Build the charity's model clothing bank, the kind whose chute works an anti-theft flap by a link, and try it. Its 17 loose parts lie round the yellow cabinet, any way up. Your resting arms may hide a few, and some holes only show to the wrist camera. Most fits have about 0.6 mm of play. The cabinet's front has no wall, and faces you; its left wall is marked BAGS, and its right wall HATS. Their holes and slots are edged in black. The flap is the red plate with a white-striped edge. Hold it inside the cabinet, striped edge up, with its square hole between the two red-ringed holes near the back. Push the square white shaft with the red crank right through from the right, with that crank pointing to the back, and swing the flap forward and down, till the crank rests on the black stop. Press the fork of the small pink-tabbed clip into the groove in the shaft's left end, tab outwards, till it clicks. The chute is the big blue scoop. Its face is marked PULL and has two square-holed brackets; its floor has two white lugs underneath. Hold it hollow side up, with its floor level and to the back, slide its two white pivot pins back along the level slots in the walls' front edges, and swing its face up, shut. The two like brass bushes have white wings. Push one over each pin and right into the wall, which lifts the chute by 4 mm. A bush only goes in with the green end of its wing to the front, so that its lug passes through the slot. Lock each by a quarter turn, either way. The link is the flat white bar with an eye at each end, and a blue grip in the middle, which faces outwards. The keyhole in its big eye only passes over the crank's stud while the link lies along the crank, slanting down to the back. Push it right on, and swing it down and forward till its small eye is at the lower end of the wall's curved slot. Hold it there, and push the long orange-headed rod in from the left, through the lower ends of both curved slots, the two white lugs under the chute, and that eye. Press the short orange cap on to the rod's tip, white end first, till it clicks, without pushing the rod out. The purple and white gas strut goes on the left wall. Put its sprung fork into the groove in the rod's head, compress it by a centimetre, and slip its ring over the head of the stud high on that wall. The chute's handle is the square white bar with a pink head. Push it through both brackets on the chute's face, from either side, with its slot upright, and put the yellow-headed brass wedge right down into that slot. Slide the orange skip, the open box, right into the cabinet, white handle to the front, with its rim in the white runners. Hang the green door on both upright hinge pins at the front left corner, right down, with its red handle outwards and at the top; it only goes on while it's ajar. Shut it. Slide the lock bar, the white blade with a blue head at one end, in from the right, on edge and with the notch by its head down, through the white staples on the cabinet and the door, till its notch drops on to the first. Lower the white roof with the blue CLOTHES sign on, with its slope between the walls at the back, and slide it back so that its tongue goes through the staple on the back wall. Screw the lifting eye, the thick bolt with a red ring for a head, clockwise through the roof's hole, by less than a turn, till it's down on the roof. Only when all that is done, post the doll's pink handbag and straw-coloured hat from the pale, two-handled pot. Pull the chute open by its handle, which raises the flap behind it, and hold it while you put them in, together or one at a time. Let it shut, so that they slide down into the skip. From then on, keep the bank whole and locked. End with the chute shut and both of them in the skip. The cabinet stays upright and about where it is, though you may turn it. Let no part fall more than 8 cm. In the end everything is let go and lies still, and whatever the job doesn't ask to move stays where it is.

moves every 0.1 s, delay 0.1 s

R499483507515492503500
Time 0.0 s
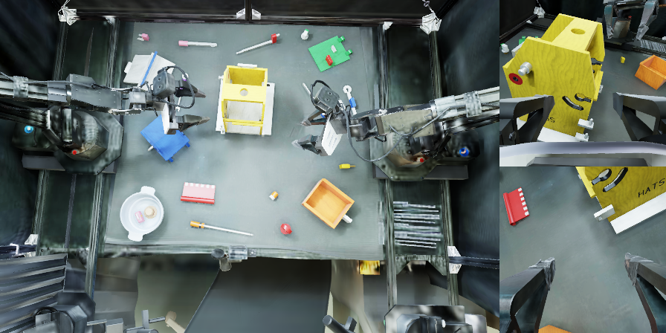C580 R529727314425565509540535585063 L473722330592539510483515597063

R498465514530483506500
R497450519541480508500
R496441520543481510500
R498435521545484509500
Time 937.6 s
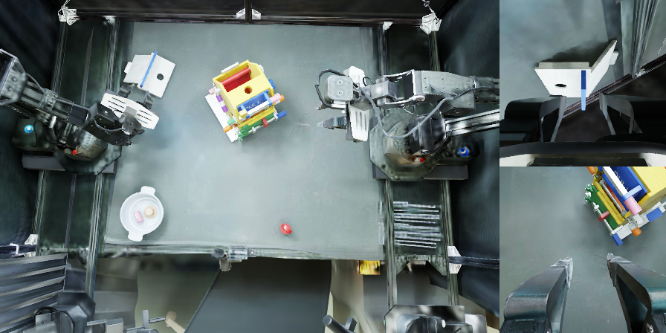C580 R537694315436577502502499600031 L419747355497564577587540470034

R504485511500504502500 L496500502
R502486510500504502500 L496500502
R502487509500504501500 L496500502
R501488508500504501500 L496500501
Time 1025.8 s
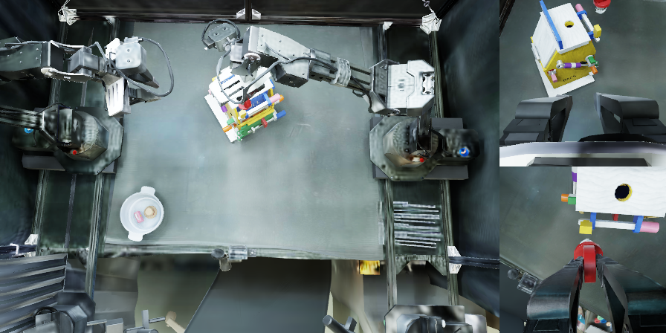C580 R495692325491600501585508552010 L449688326565576506488502599022

R503504537499537496492
R503509532499532495492
R503511529500528495492
R501510518500517498492
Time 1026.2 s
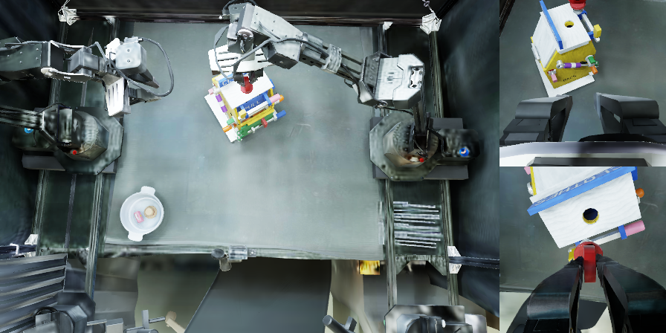C580 R497695336498600500599501512010 L449688326565576506488502599022

R500507510501507501492
R499503505
R501497503
R502492503
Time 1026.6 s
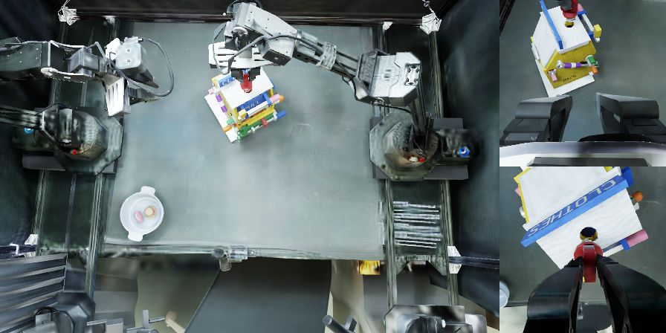C580 R497700339501600500600499502010 L449688326565576506488502599022

R502491502
R502490503
R502490502
R502490503
R502490503
R502490503
R502490503
R502490503
R502490502
R502490503
R501490503
R501490503
R502490503
R501490503
R502490503
R501490503
R501490502
R501490502
R501490503
R501490503501501503492
R501490503501501503492
R501489503501501502492
R502490504
R501490503502501503492
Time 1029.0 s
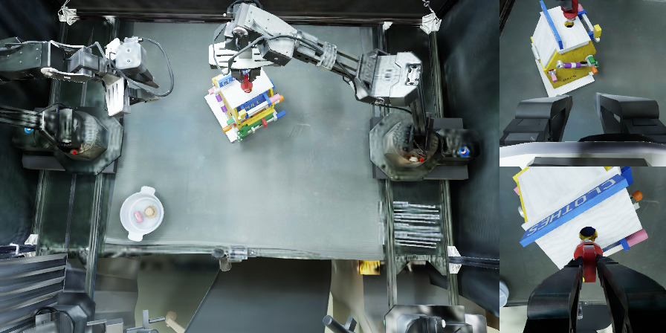C580 R497700338502600499600499502010 L449688326565576506488502599022

R500492503502501503492
R500493503502501502492
R502492504
R501492504
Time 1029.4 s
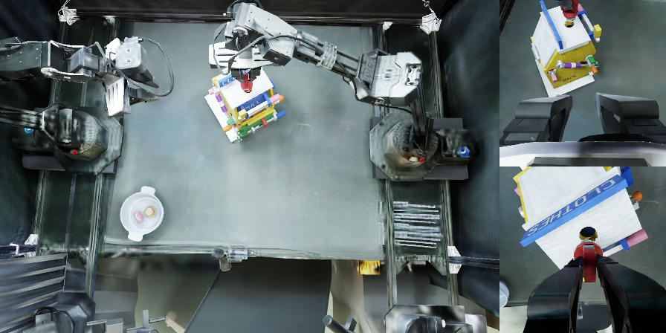C580 R497700339501600500600499502010 L449688326565576506488502599022

R500492503501501503492
R500492503501501503492
R500492504501501502492
R502491504
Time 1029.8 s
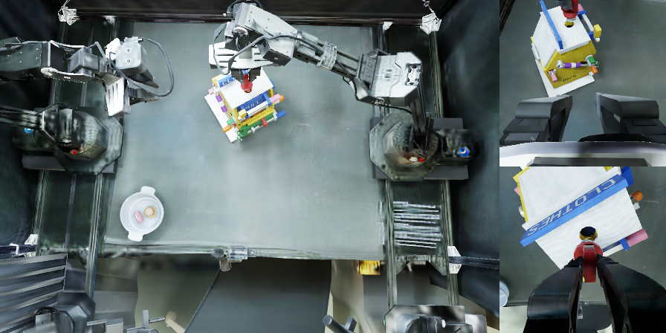C580 R497700339501600500600499502010 L449688326565576506488502599022

R501491504502501502492
R500492503502501503492
R500492503502501503492
R500492503502501502492
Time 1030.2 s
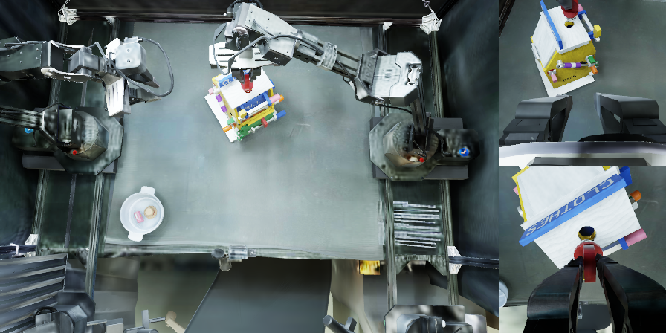C580 R497700339501600500600499502010 L449688326565576506488502599022

R501492504
R501491504
R500491503501501503492
R500492503501501503492
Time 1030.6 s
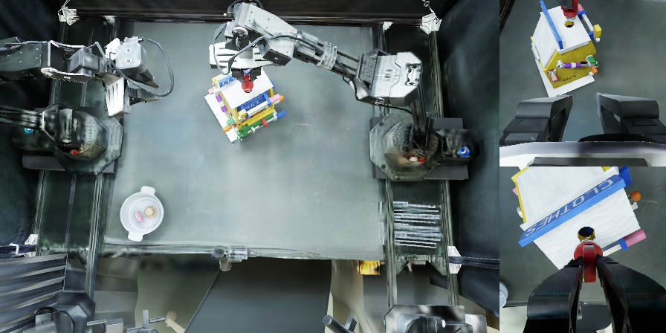C580 R497700339502600500600498502010 L449688326565576506488502599022

R500491504501501503492
R500492503
R501492503
R501491503502501502492
R501495505502502503492
R502497506502502503492
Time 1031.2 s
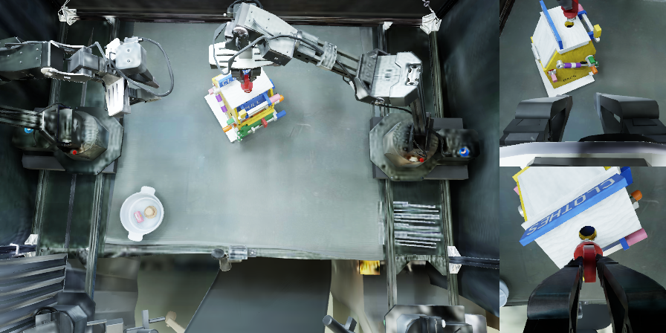C580 R497700338501600499600499502010 L449688326565576506488502599022

R502498506502502503492
R503498505502501503492
R503498506502502503492
R503498507502502503492
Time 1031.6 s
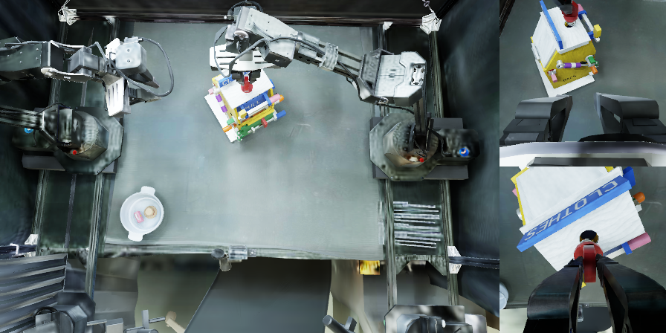C580 R497703339501600500600499502010 L449688326565576506488502599022

R502495507502502502492
R502492506502501502492
R502492505502501502492
R502492505502501502492
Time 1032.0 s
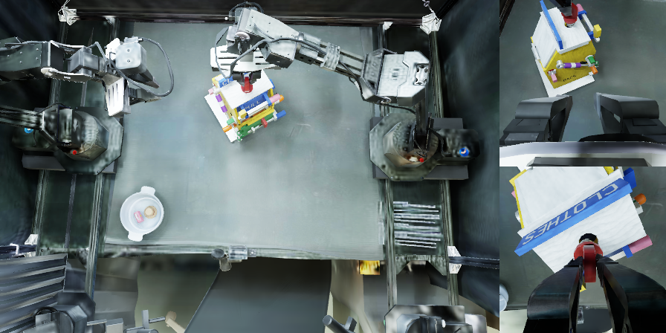C580 R497704339500600500600500502010 L449688326565576506488502599022

R502491505502501502492
R502491506502501502492
R502491506502501502492
R501491505502502503492
R502492505501502502492
R502491505501502502492
R502491504
R502491505
R501491505502501503492
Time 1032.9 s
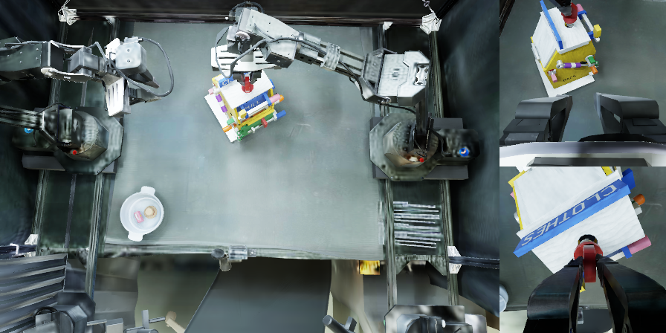C580 R497704339501600500600499502010 L449688326565576506488502599022

R500492505502501503492
R501491504502501503492
R502491504
R501491505
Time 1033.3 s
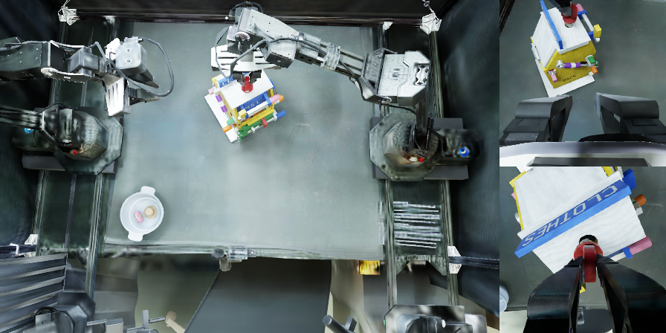C580 R497704339500600500600500502010 L449688326565576506488502599022

R501490504
R502490505
R502491504
R501491505
R502491504
R502491505
R501491505
R501491504
R503491507
R503491509502502501492
R503491508502502502492
R502491507502502502492
R501491506502501502492
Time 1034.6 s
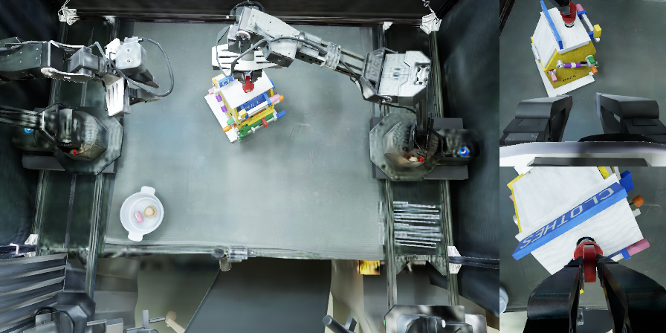C580 R498704340501600500600499501010 L449688326565576506488502599022

R501491505
R501490505502501503492
R500490506502501503492
R501491506501501502492
R501490505501501502492
R500491505502501502492
R499491505502501503492
R500492505502501503492
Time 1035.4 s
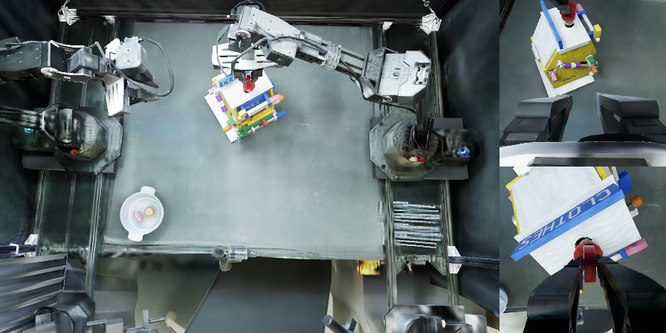C580 R498704340501600500600499501010 L449688326565576506488502599022

R499491505502501503492
R500491505502501503492
R501491505501501502492
R501492505
R500492504
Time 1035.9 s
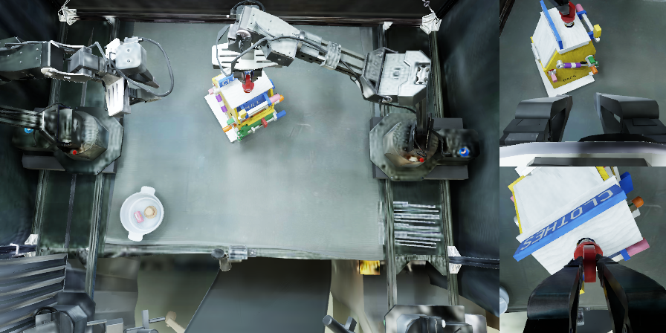C580 R498704340501600500600499501010 L449688326565576506488502599022

R500492505502501502492
R500492505502501503492
R499492505502501503492
R500492504501501503492
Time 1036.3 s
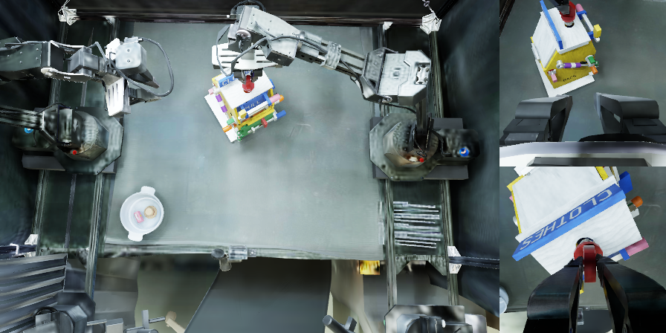C580 R498704340501600500600499501010 L449688326565576506488502599022

R501491504
R501492505
R501492505
R501493504
R501492505
R501494505
R502496505
R501497504
R502497504
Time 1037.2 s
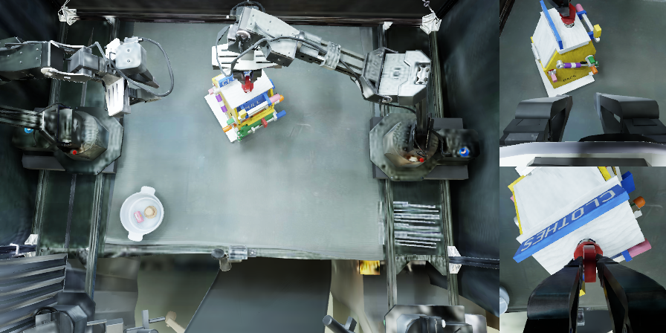C580 R498705340500600500600500501010 L449688326565576506488502599022

R502496504
R501497504
R501497505
R501497505
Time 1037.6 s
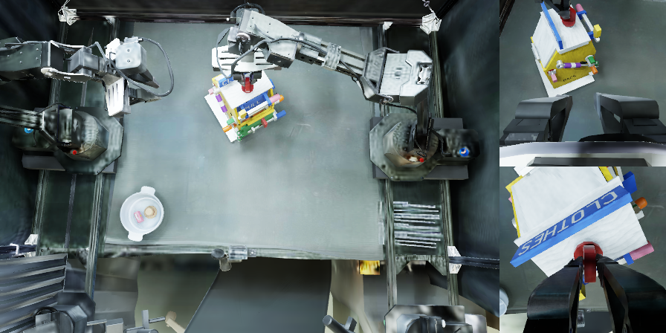C580 R498707340500600500600500501010 L449688326565576506488502599022

R501497505
R500500500500500500492
R500500500
hold
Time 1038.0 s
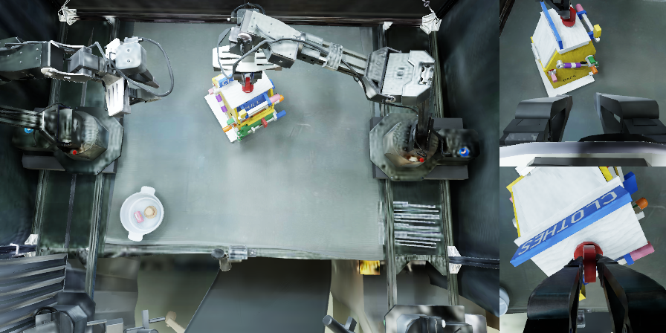C580 R498707340499600500600501501010 L449688326565576506488502599022

R500500502
R500500502500500500514
R499500501500500500507
hold
R500498502
R500497503
